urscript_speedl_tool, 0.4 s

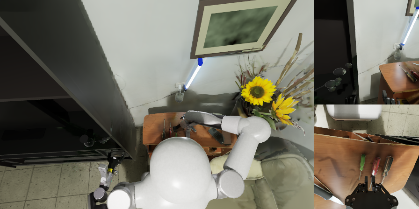R 109 1176 405, -34 94 0, -94 -34 -11, 10. L -288 1089 227, 19 25 95, 98 -1 -19, 69. Camera 1234, -2 88 47, 100 2 0

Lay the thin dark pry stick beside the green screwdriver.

speedl(in_tool([0.014, -0.207, -0.029, 0.52, 0.16, -0.62]), a=5) # right
rq_move(222) # right
speedl(in_tool([0.000, 0.000, 0.000, 0.00, 0.00, 0.00]), a=5) # left
rq_move(0) # left
